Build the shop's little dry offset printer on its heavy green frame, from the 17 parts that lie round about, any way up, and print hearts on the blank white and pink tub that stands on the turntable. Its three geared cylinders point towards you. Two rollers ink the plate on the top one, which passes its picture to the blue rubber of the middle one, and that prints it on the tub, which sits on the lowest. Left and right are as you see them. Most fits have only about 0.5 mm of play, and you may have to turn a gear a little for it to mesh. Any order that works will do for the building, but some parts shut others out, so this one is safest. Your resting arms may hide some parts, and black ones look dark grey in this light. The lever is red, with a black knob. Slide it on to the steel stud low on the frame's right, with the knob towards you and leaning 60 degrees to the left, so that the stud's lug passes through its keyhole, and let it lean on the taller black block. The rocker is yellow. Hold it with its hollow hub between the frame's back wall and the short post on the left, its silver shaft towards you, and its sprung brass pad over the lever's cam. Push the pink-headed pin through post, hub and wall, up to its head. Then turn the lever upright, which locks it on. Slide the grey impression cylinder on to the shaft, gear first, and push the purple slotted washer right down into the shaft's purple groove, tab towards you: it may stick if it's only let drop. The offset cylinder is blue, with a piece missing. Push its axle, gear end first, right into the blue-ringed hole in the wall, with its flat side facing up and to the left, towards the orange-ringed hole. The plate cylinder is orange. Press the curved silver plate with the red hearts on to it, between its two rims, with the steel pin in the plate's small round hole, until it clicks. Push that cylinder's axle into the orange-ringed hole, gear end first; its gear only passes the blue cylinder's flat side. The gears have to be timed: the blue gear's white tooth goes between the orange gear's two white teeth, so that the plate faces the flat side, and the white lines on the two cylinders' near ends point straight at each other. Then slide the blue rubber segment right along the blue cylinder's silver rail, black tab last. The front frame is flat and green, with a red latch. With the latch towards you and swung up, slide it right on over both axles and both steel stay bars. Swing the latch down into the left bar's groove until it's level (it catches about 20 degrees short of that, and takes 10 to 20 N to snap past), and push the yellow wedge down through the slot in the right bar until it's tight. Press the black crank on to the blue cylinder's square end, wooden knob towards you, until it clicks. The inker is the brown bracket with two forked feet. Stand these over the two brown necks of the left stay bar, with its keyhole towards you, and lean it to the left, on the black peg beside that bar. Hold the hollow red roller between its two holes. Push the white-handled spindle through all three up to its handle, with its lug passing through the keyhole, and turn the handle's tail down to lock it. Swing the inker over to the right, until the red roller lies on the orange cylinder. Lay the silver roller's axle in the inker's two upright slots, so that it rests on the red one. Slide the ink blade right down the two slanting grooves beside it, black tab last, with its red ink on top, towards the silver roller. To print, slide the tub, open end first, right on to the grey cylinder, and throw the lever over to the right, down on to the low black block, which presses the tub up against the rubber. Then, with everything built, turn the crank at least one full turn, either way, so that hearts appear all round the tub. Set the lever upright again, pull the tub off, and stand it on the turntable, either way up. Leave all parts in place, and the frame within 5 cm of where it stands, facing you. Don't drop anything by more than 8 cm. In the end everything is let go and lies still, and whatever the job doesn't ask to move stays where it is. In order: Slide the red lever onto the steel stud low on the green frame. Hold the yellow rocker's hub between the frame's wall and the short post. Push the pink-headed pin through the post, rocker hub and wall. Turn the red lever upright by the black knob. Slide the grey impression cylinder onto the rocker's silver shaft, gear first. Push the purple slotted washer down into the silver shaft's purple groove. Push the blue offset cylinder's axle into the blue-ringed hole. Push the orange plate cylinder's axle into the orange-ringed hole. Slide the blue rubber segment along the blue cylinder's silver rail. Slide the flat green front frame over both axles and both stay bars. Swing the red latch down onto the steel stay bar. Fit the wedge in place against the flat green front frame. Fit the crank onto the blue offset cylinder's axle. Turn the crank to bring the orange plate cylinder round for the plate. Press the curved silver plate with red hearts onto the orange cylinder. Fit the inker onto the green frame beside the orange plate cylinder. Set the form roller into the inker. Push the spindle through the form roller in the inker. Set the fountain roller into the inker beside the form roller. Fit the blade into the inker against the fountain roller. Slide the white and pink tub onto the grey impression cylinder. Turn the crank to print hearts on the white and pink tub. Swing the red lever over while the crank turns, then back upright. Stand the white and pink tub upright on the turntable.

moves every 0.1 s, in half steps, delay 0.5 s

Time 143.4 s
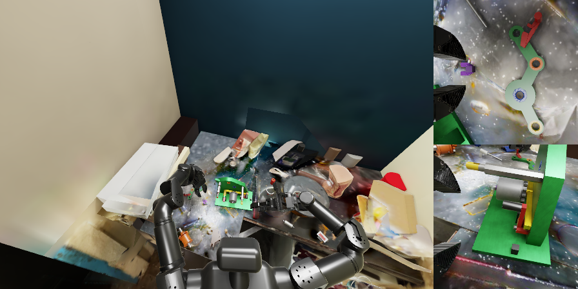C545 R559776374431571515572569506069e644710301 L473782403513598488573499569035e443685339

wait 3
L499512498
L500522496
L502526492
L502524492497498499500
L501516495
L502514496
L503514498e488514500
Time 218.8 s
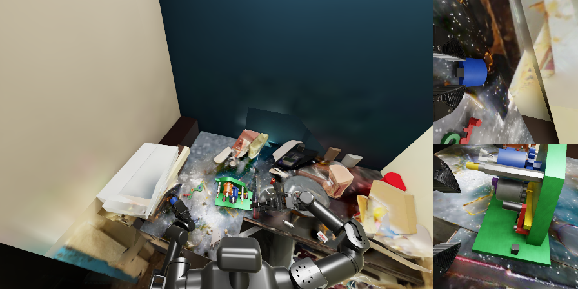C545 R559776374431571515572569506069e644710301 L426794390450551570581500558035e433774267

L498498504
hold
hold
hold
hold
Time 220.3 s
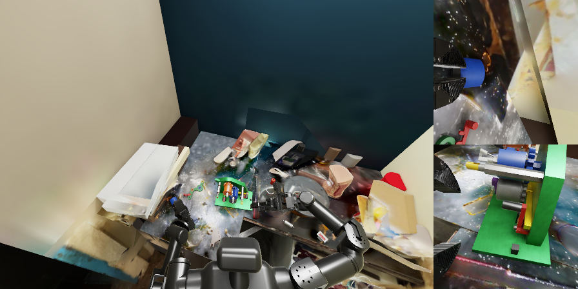C545 R559776374431571515572569506069e644710301 L425795392450551570581499559013e434774268

L503502498
L502502499
hold
L502490499
L502480499
L500462500
L499452503
L498466504
L498486504
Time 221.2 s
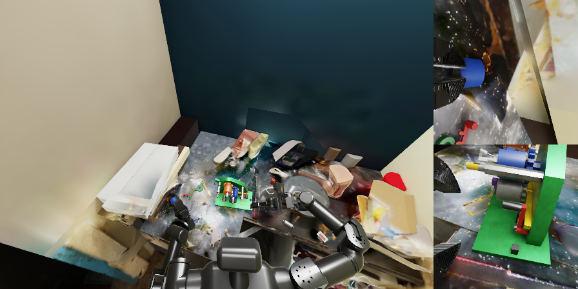C545 R559776374431571515572569506069e644710301 L425795391450551569581500559013e434774269

hold
hold
L513490506503504501490e498498504
L550468521511512498490e495498508
L602438539521524497490e493496516
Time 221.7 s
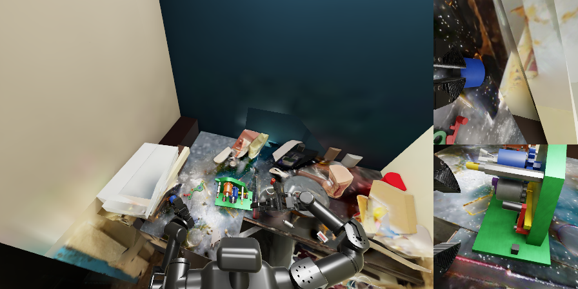C545 R559776374431571515572569506069e644710301 L425788392450551570581499559013e434774271

L649412544532534495490e490494522
L684394532538544494490e488494523
L707386511539550491490e487492524
L714384484538552486490e488490526
L706388459536550483490e487490524
L684400437530548484490e487490522
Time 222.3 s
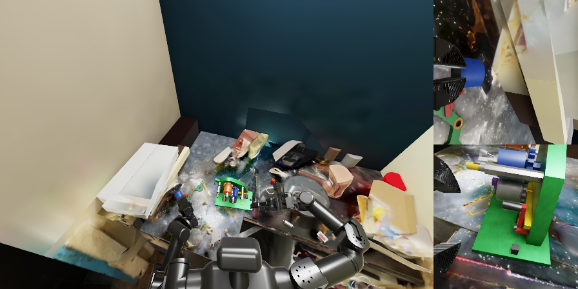C545 R559776374431571515572569506069e644710301 L443777398462542583588490546013e432773273

L652416430524542486490e489492516
L609436437518532487490e491492512
L564462459511520491490e492494507
L525486483505508497490e495498503
L506496494
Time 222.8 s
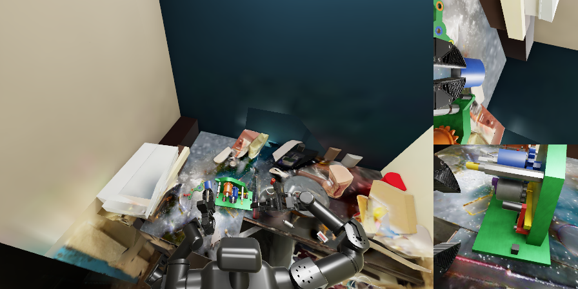C545 R559776374431571515572569506069e644710301 L494749393506513599596471498013e429771279

hold
hold
hold
hold
hold
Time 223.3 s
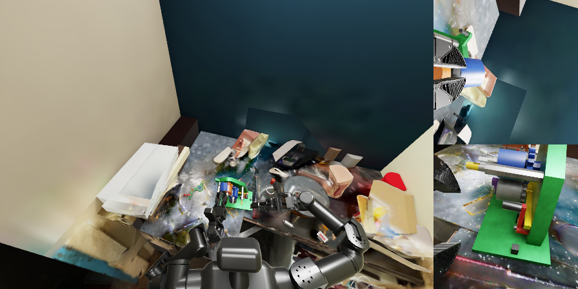C545 R559776374431571515572569506069e644710301 L509740384522503598592465481013e428770281

L508496498499502498490e497498507
L531492486499510491490e490490518
L557488471498520485490e479480531
L573496459493528481490e470470544
L573508454488530479490e464460552
L560528452480528482490e458452555
L539548460472522484490e457444553
L513564471469512488490e456440547
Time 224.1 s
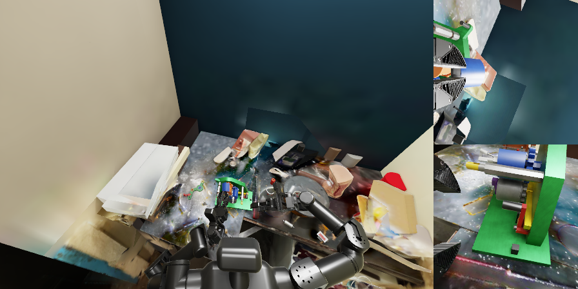C545 R559776374431571515572569506069e644710301 L515738381529502596588459474013e425767285

L486576485467504492490e458438539
L466582494467498496490e460442526
L453574503471492499490e466448518
L455560506477490500490e475460513
L469538507487494501490e485476506
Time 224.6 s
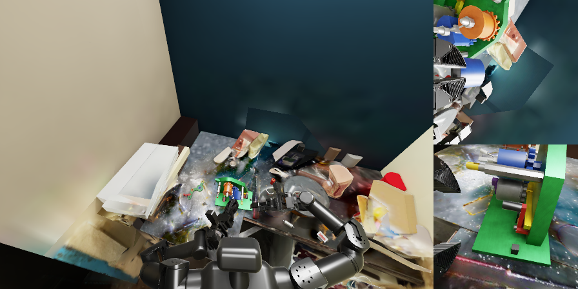C545 R559776374431571515572569506069e644710301 L528746371549513586572438469013e416756296

L488516503e495490503
L497504502
hold
hold
hold
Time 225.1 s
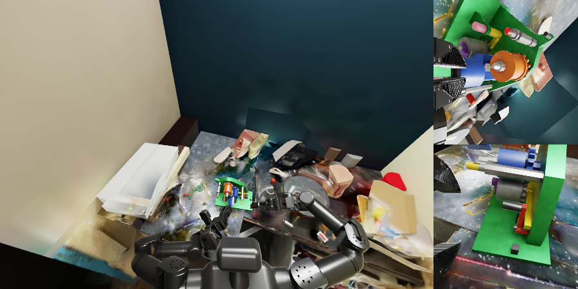C545 R559776374431571515572569506069e644710301 L518762370545532583571431487013e408745301

L501502502
L503504505
L503504505498502501490
L506502506
L504500507
L504502507498502501490
L506502506
